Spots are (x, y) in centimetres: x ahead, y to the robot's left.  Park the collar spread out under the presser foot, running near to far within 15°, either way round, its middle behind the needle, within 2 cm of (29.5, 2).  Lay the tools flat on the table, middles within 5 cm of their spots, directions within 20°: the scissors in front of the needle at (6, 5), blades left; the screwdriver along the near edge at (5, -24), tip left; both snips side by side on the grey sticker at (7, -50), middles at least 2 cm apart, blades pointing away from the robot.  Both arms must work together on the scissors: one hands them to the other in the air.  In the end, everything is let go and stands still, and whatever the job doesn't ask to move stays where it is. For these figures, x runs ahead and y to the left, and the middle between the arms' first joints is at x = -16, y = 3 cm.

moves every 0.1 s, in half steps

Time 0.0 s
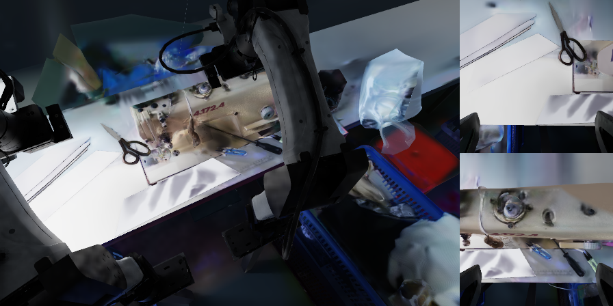C558 R502599360476587544589501546098 L412602314479589540589500546098

R478500486503494499460
R456500471504488500460
R438502458509482500472
R433496454513482501491
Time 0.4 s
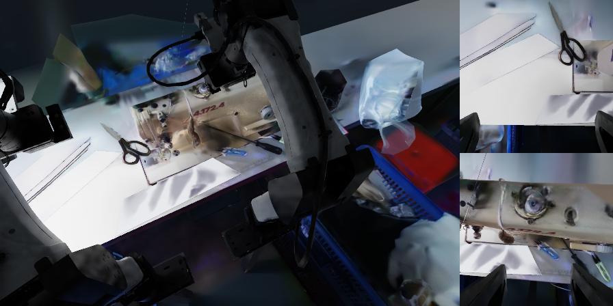C558 R496600355474587542585500553056 L412602314479589540589500546098

R436494458514482502495
R435494464515484500500
R432500471513484500500
R428502474512484499500
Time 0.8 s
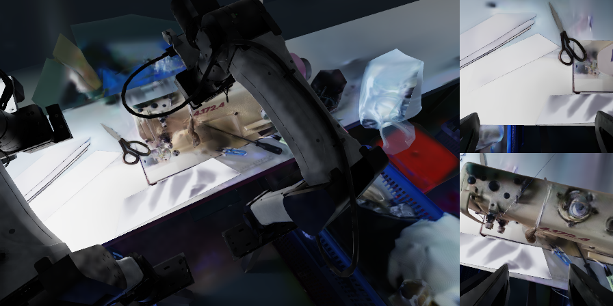C558 R482601346468585541574496567051 L412602314479589540589500546098

R427502482512488499500
R424502487509490500500
R419508494504492500500
R417508499500494500500
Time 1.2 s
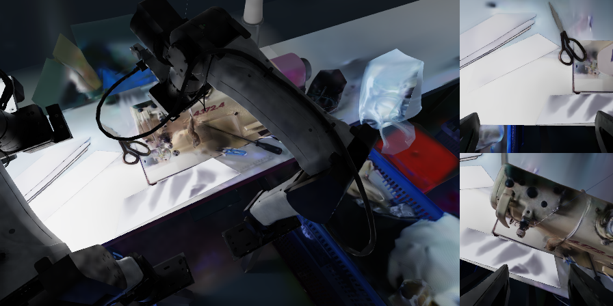C558 R472603341466586539567493574051 L412602314479589540589500546098

R414504505499496502500
R413498508499498502500
R414500511499500502500
R413504513498500499500
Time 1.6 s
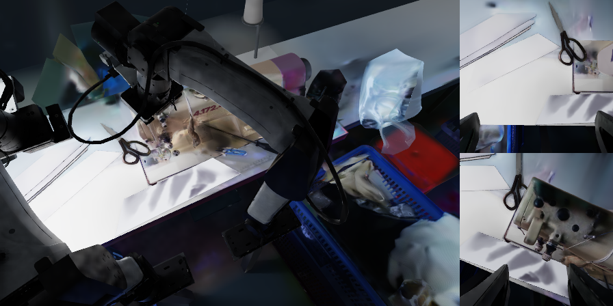C558 R458607341467588534562493578051 L412602314479589540589500546098

R416512515499500497500
R416516515498500495500
R421522514498500495500
R423526515499500493500
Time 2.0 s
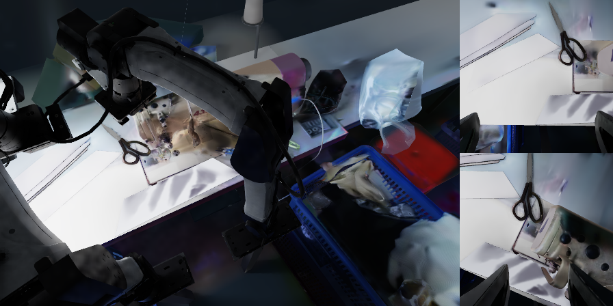C558 R442612343470591530560493580051 L412602314479589540589500546098

R429532511498498490500
R429536511498498490500
R434542510495498491500
R438546511493500490500
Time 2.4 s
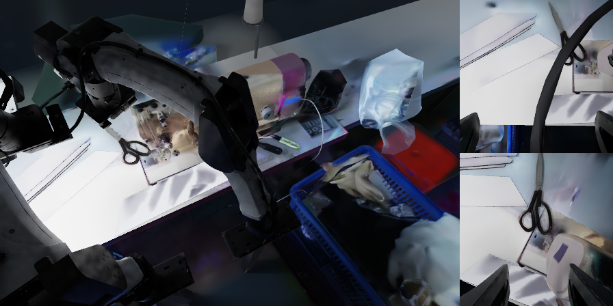C558 R430619345474593527558492581051 L412602314479589540589500546098

R442552511491502491500
R444556512488502492500
R450564508485502493500
R453566507485502495500
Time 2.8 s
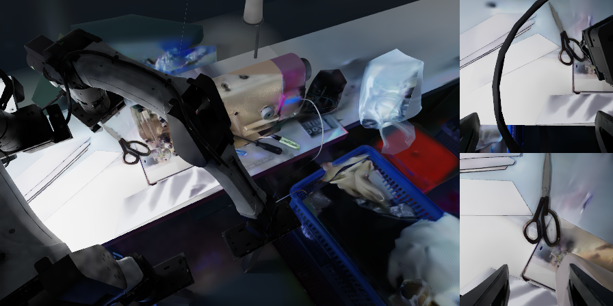C558 R421629349478595523558493582051 L412602314479589540589500546098

R460572510485502493500
R461574513490502493500
R466576513494500493500
R467578514500500491500
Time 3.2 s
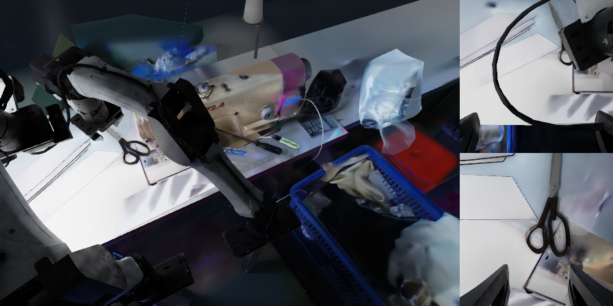C558 R417640350484597519557494582051 L412602314479589540589500546098

R470578517506500492500
R474584519509500489500
R479586528516504490500
R483588527520506489500
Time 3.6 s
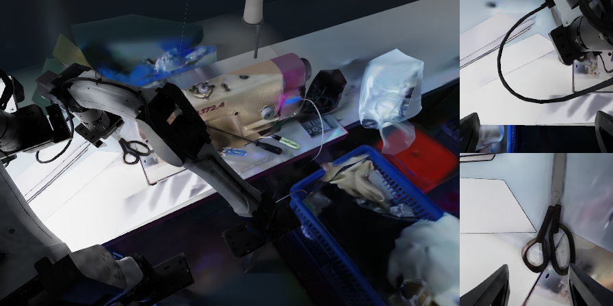C558 R413653353489597522557489581051 L412602314479589540589500546098

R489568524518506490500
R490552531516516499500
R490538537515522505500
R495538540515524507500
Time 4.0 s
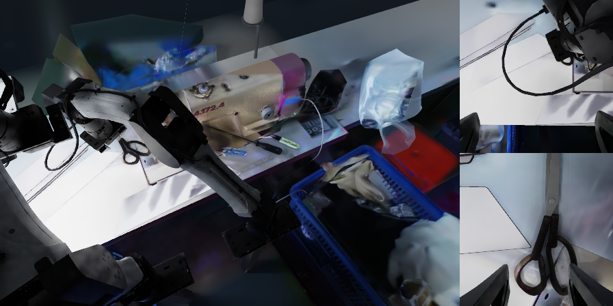C558 R412660356491595528561483577051 L412602314479589540589500546098

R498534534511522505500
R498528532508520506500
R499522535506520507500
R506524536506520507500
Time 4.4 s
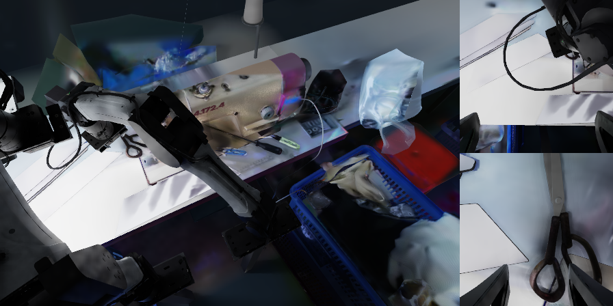C558 R411663359489594532567484572051 L412602314479589540589500546098

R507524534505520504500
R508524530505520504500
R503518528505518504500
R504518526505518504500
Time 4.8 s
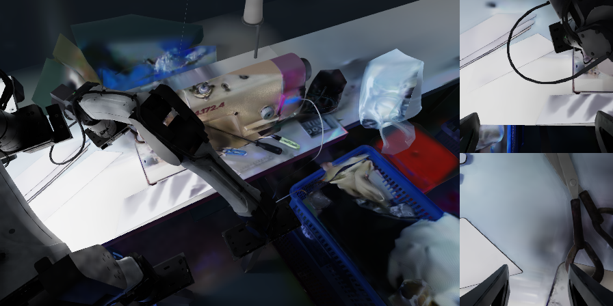C558 R411664362488593534572485568051 L412602314479589540589500546098

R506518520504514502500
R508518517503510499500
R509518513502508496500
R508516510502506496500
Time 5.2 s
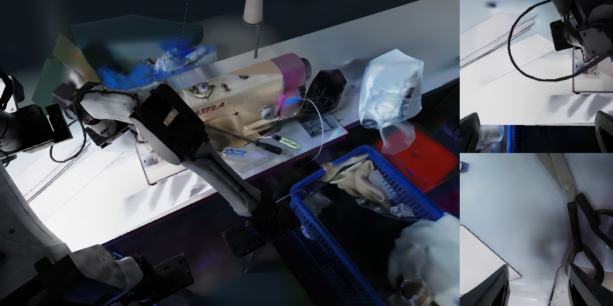C558 R411664363487593535575486565051 L412602314479589540589500546098

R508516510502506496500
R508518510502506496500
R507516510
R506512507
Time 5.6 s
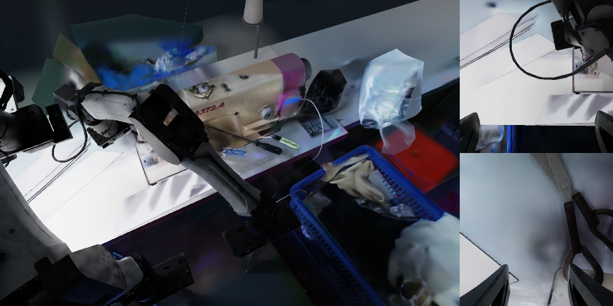C558 R412666364489593535576485563051 L412602314479589540589500546098

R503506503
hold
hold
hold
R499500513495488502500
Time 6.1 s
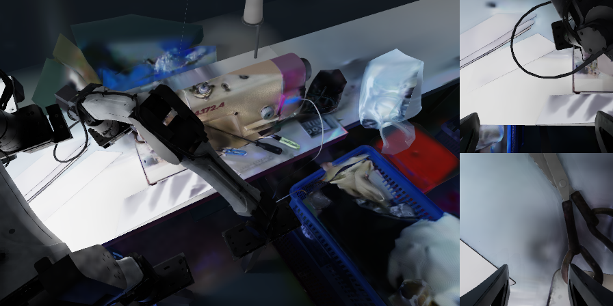C558 R412667365490593536576484563051 L412602314479589540589500546098

R499504526490478502500
R500508544485464504500
R497508554480454506500
R493502549480448511500
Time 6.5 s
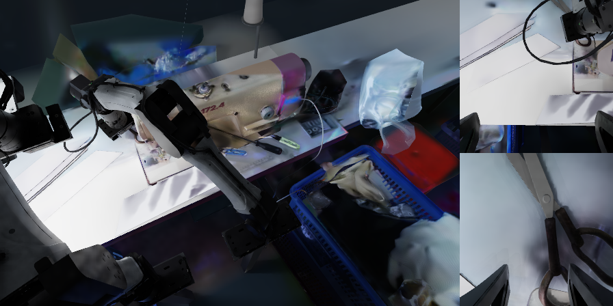C558 R415669374486595529570489571051 L412602314479589540589500546098

R491496535483446512500
R490494517484448510500
R486494498487460509500
R485494495489464510500
